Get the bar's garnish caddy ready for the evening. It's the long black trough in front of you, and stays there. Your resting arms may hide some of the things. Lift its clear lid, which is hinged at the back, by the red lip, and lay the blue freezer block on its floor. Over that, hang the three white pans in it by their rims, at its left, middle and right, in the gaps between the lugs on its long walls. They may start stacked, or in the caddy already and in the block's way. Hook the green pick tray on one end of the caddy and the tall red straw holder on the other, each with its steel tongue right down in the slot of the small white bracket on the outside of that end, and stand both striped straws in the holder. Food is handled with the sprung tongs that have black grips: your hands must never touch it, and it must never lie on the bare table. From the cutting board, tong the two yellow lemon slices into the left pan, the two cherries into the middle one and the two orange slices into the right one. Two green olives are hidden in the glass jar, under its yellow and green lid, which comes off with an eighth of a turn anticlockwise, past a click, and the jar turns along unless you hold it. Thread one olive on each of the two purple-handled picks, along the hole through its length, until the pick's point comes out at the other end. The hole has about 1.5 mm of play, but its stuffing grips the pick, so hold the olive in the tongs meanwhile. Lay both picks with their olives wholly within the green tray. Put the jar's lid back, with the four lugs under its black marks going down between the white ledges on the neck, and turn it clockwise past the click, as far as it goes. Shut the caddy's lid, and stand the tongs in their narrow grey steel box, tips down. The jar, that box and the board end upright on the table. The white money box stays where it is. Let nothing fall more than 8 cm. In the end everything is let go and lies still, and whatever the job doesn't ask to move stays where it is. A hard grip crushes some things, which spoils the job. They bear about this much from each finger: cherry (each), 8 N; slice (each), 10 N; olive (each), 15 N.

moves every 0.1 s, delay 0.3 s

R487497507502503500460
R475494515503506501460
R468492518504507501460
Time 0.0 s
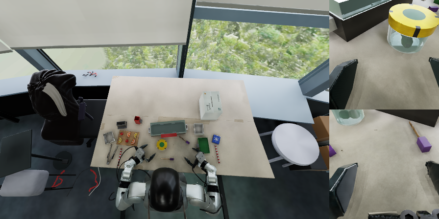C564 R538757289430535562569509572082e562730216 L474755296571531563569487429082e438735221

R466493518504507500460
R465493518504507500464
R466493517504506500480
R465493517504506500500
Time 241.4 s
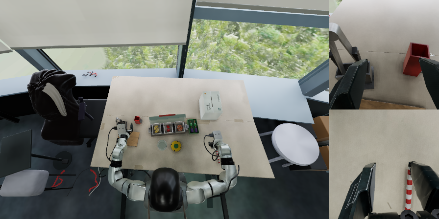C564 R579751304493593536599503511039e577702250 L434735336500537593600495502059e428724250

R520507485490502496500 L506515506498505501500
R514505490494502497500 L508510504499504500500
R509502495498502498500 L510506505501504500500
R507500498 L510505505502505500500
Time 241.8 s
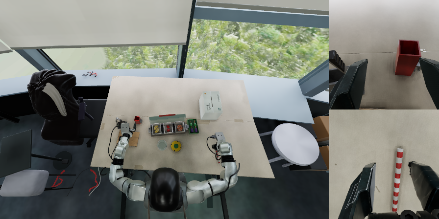C564 R584753298495597522599502512039e577699252 L438739338508538592600498492059e429724252

R507500499 L508505504502504500500
R506500498 L508504504501503500500
R505500498 L508503504501503500500
R503500499 L508503504501503500500
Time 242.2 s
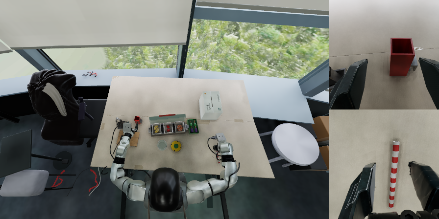C564 R585753297496598520599502512039e577699252 L441741340513537592599499487059e430725254

Re500494501 L507503503501503500500
Re500494501 L505502502
R498502499 L502502501
R498503499 L501501501
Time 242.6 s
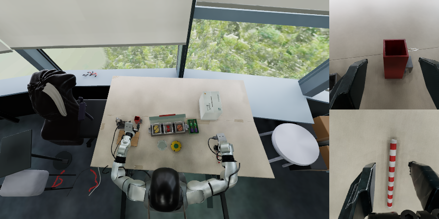C564 R587753296497598519599501511039e577698252 L444742341516536592599499483059e431725254

hold
hold
hold
hold
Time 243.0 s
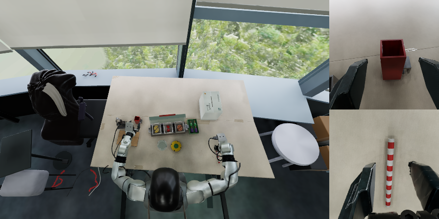C564 R587754296498598519599501510039e577697252 L444742341517536592598500482059e431726255

hold
hold
L501504506
L502508512500498499500
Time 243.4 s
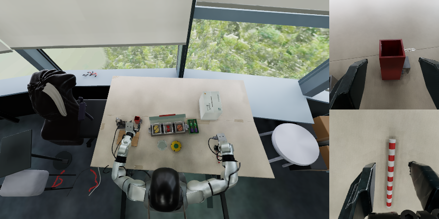C564 R587754296497598519599501511039e577697252 L445743342517536592598499482059e431726255

L502514516
L502517516
L501515514
L501513511
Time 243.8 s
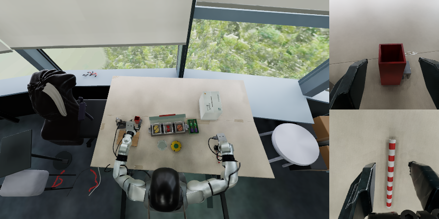C564 R587754296497598519599501511039e577697252 L446743345517535592598498483059e433726257

L500510507
L501508505
L501505503
L502503502
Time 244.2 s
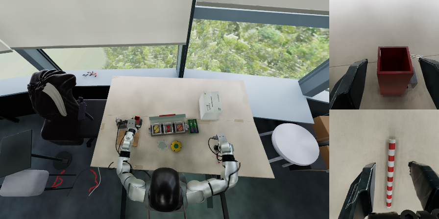C564 R587754296497598519599501511039e577697252 L446748349516535592599498484059e437727262

L502501500500501501464
L503501500500501501464
L503500500500501501477
L503501500500501501489
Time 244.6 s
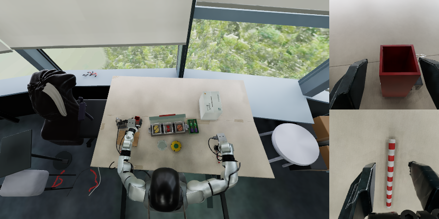C564 R587754296497598519599501511039e577697252 L446749350515536592599498484052e438727263

L503500500500501500489
L502500500500501500489
L502488500
L501475500
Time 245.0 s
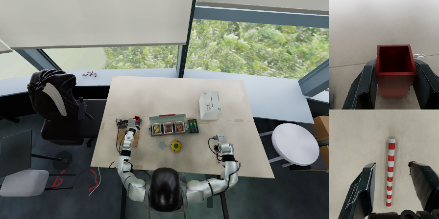C564 R587754296497598519599501511039e577697252 L446749351516535592599499483034e438727263

L500477500
L500485501
L501487494501497499490
L501482487501494499490
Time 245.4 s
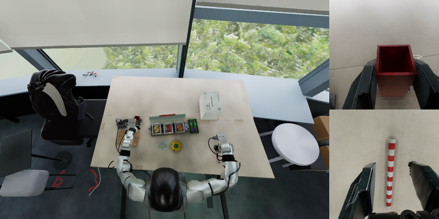C564 R587754296497598519599501511039e577697252 L447746350517537591598500482034e437726263

L505485475501490499490
L506490468502488499490
L507493469502488499490
L508492474503490499490
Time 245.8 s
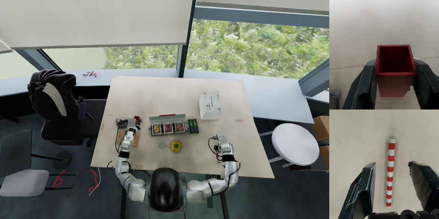C564 R587754296497598519599501511039e577697252 L447742347512537592599500487034e435726260

L507493479503491499490
L505496482502492499490
L504497485501494500490
L502498489501496500490
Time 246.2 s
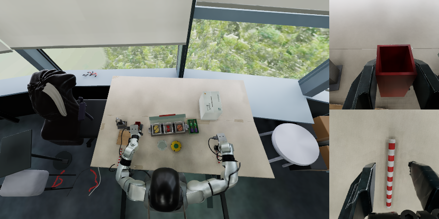C564 R587754296497598519599501511039e577697252 L450742336500537593600500500034e435731253

L503499493500497500490
L504500495
L506501495500498499490
L508501495
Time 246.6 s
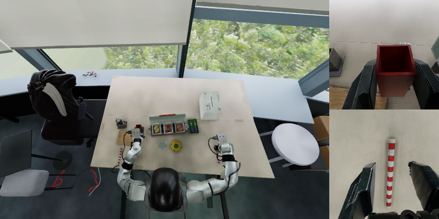C564 R587754296497598519599501511040e577697252 L452741331494535593600500506034e437734250

L508502495500498500490
L506502496
L503502497
hold
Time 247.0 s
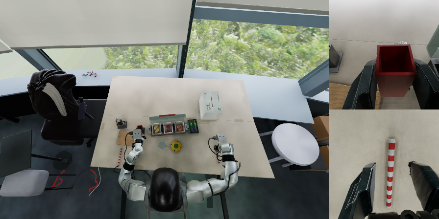C564 R587754296497598519599501511040e577697252 L454741330493535593600499508034e438735250

hold
hold
hold
L505502501
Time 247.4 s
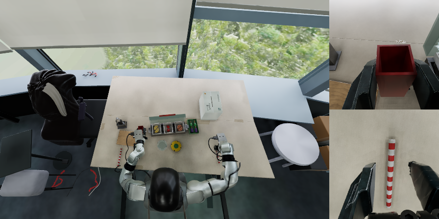C564 R587754296497598519599501511040e577697252 L455741329492535593600499509034e439736250

L511502503
L515501504499499500490
L514502504
L509504503
L503504501
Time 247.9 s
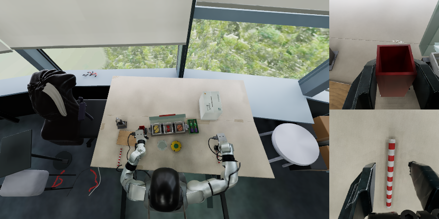C564 R587754296497598519599501511040e577697252 L458741329492535593600499509034e441737250

L500503501
L500502501
L500502501
hold
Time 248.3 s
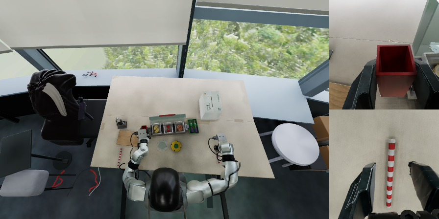C564 R587754296497598519599501511040e577697252 L461742330491536593600500510034e443737252

L500502500
L500502500
L500503500
L500505500
